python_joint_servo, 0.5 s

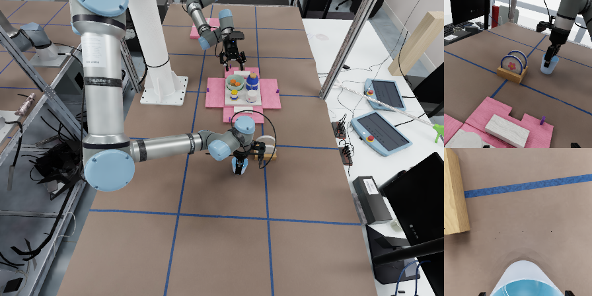R joints 56 -90 95 -64 125 52, 462 -568 50, -1 0 -100, -13 -99 0, 87. L joints -28 -126 -89 -155 -104 -27, 427 -60 210, 21 -80 -57, -90 -39 21, 88. Camera 401 -1120 1004, -2 56 -83, 100 4 0
right.servo_j([0.975, -1.578, 1.656, -1.123, 2.181, 0.904])
right.gripper.move(0.087)
left.servo_j([-0.495, -2.207, -1.558, -2.705, -1.809, -0.470])
left.gripper.move(0.088)

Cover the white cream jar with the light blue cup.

right.servo_j([0.973, -1.577, 1.656, -1.123, 2.180, 0.906])
right.gripper.move(0.037)
left.servo_j([-0.299, -2.303, -1.216, -3.543, -1.506, -0.440])
